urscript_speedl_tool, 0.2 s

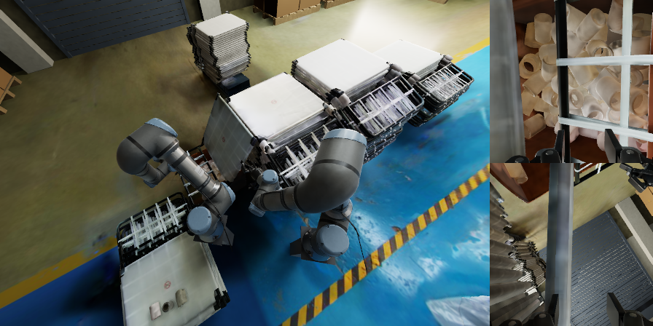R -68 900 547, -58 17 80, -74 -51 -43, 49. L -502 1110 666, 43 86 28, -75 51 -42, 40. Camera 1587, -7 86 51, 100 8 0

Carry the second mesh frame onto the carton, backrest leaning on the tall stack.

speedl(in_tool([0.000, 0.000, 0.002, 0.00, 0.00, 0.00]), a=5) # right
rq_move(114) # right
speedl(in_tool([0.001, -0.001, 0.001, 0.00, 0.00, 0.00]), a=5) # left
rq_move(137) # left
